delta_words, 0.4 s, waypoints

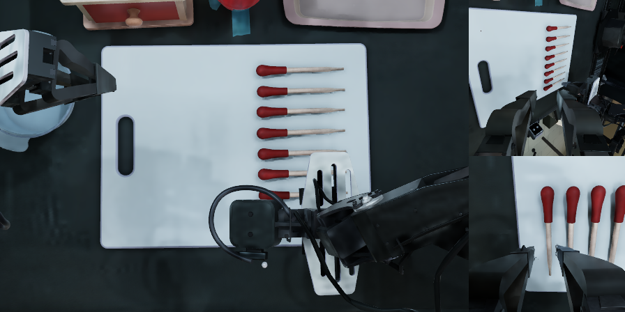R 110 660 -34, -9 100 -3, 0 3 100, 17. L -128 523 103, 71 70 -8, 71 -70 6, 24. Camera 714, 2 100 7, 100 -2 0

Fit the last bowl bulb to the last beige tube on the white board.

R right 109 up 62 away 4 tipaway 2 cw 1 tipright 3 open 1 L open 1
